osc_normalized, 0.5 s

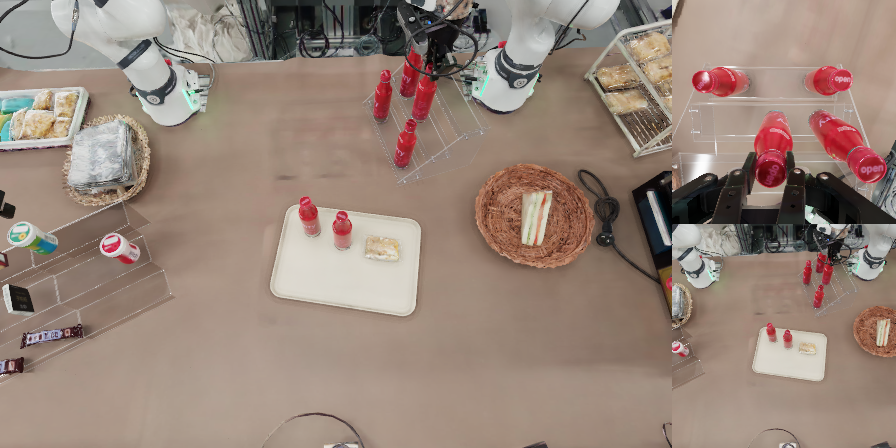R 125 -279 254, 0 0 -100, -96 -30 0, 29. Camera 806 -494 950, -37 -3 -93, 0 100 -4

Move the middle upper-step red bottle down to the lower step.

[0.076, -0.287, 0.297, -0.004, 0.000, -0.003, 0.99]
